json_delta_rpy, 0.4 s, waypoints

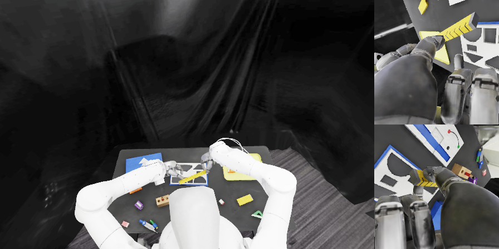R 466 -93 193, -47 8 -88, -88 -11 46, 9, tips -40 -88 194, -39 -102 193, -22 -77 99, -3 -78 93, 16 -85 82. L 450 57 199, -32 -58 -75, 88 10 -46, 30, tips -50 72 198, -49 110 196, -28 75 100, -8 77 94, 9 86 86. Camera -46 25 1231, 66 -2 -75, -7 -100 -3

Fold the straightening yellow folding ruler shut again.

{"right": {"position": {"x": 0.0, "y": 0.1, "z": 0.0}, "rotation": {"roll": 0.1, "pitch": 0.0, "yaw": 0.1}, "grip": 0.00, "thumb": {"thumb_x": -0.1, "thumb_y": 0.2, "thumb_z": 0.1}, "index": {"index_x": 0.1, "index_y": 0.2, "index_z": -0.1}}, "left": {"position": {"x": -4.1, "y": -4.8, "z": -5.2}, "rotation": {"roll": 0.4, "pitch": 0.4, "yaw": 1.0}, "grip": 0.30, "index": {"index_x": 0.0, "index_y": -0.1, "index_z": 0.0}, "ring": {"ring_x": 0.0, "ring_y": -0.1, "ring_z": 0.1}}}
